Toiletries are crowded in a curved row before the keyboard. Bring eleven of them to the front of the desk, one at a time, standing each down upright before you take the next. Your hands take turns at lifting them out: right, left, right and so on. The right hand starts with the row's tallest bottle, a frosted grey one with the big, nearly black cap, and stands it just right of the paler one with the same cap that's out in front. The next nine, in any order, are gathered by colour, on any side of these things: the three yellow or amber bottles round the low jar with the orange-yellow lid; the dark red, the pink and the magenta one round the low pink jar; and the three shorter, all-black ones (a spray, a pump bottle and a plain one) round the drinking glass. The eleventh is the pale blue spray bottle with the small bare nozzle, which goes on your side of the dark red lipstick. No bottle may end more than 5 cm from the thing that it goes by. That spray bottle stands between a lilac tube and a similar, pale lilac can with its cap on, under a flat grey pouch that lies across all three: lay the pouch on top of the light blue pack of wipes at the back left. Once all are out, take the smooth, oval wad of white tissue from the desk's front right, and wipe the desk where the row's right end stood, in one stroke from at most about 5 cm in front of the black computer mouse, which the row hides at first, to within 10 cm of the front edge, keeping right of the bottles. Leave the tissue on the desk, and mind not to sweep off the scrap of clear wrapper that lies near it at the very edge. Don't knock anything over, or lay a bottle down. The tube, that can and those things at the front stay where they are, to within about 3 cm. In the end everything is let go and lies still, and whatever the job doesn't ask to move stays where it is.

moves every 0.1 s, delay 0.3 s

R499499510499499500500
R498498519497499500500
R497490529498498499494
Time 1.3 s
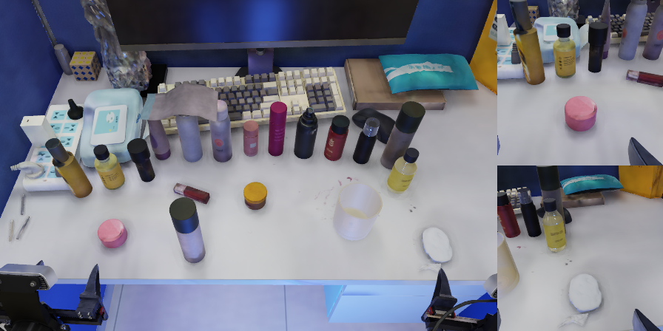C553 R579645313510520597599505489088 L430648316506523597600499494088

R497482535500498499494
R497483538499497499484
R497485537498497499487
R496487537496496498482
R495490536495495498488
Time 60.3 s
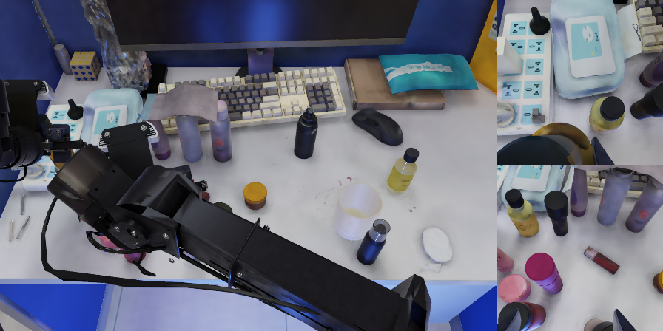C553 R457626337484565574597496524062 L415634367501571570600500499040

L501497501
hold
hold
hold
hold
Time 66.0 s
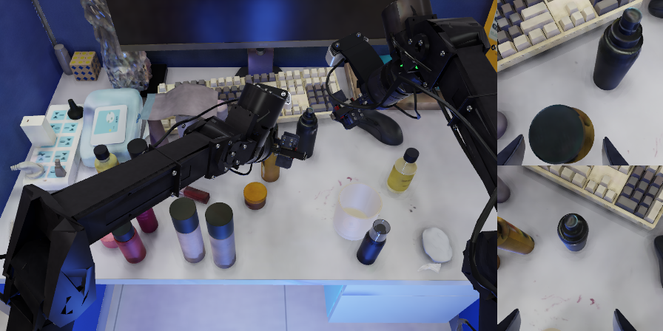C553 R537627376468583545581499559062 L510648379526570567593500464054

L497492494
L497493494
L498496496
L499498497
L499499497
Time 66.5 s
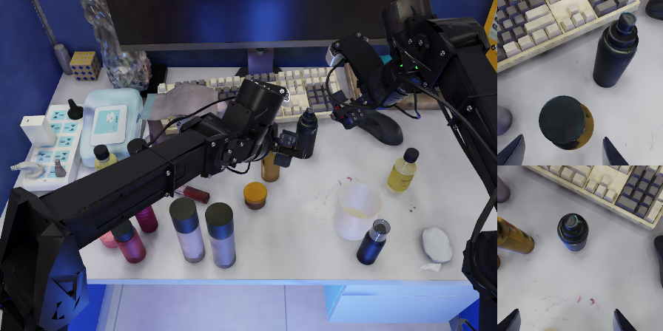C553 R537627376468583545581499559062 L509644377526570567593500464054

L499499498
L499498498
L499498498
L499498499
hold
hold
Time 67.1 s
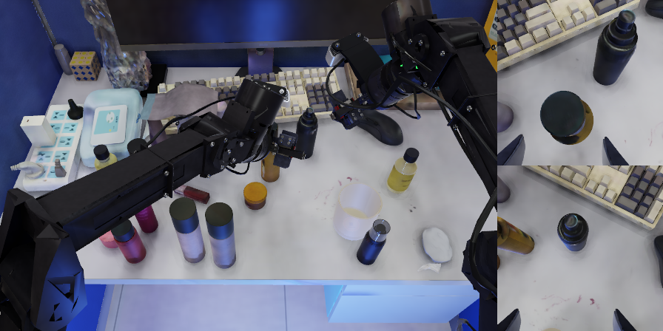C553 R537627376468583545581499559062 L509644376526570566593500464054

hold
R496508505 L491500495
R492515510 L482498491
R489520514 L474494490500499500500
R487520515 L470492489501499499500
R489516515 L468494488500499499506
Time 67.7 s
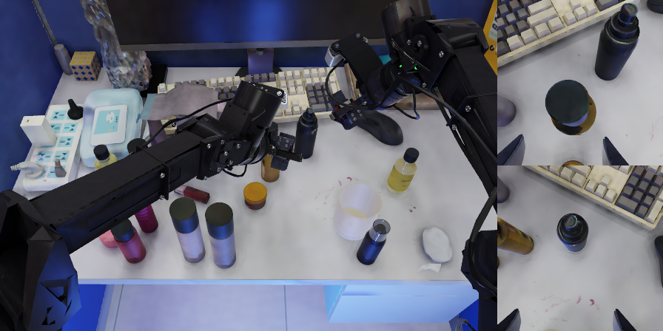C553 R537630378468584544581500559062 L505645374525571566593501464054

R491515514 L469495488500499499506
R493513512 L472496490500500500506
R493511510 L475496493500500500500
R496506507 L486498497
R496504506 L488499498
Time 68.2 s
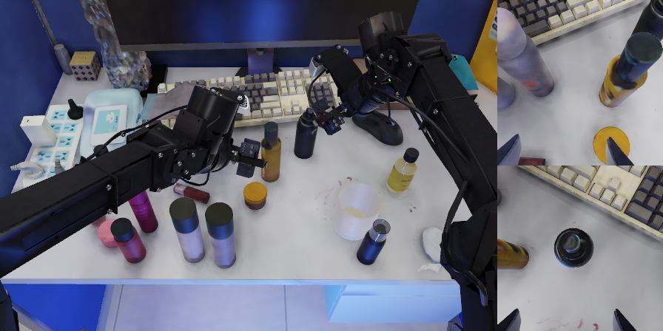C553 R532640383468584544580500560062 L487641368521572567595501469061

R497504507 L488500497499501499500
R497504506 L489499498
R498503504 L490499499
R499500502 L492501498
L493501499
